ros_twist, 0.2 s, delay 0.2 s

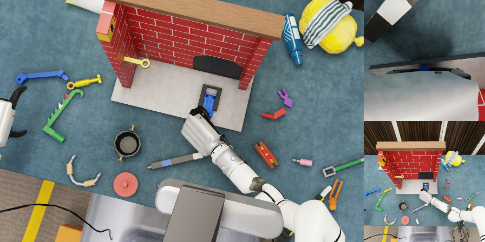R 444 -28 22, 54 -14 -83, 23 97 -1, 16, tips -13 82 126, -11 121 133, -17 90 80, -35 89 75, -54 94 72. L 349 419 177, 47 -42 -78, 87 9 48, 102, tips 20 37 128, 20 154 137, 24 86 78, 40 87 71, 58 93 65. Camera 195 -17 1360, 17 4 -98, 21 -98 0

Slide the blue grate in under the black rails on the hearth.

right_twist: {linear: {x: 0.003, y: -0.001, z: -0.004}, angular: {x: 0.00, y: 0.00, z: 0.00}}
right_gripper: {position: 0.000}
right_thumb: {thumb_x: 0.000, thumb_y: 0.000, thumb_z: 0.000}
right_index: {index_x: 0.000, index_y: 0.000, index_z: 0.000}
right_middle: {middle_x: 0.000, middle_y: 0.000, middle_z: 0.000}
right_ring: {ring_x: 0.000, ring_y: 0.000, ring_z: 0.000}
right_little: {little_x: 0.000, little_y: 0.000, little_z: 0.000}
left_twist: {linear: {x: 0.000, y: 0.000, z: 0.000}, angular: {x: 0.00, y: 0.00, z: 0.00}}
left_gripper: {position: 0.102}
left_thumb: {thumb_x: 0.000, thumb_y: 0.000, thumb_z: 0.000}
left_index: {index_x: 0.000, index_y: 0.000, index_z: 0.000}
left_middle: {middle_x: 0.000, middle_y: 0.000, middle_z: 0.000}
left_ring: {ring_x: 0.000, ring_y: 0.000, ring_z: 0.000}
left_little: {little_x: 0.000, little_y: 0.000, little_z: 0.000}
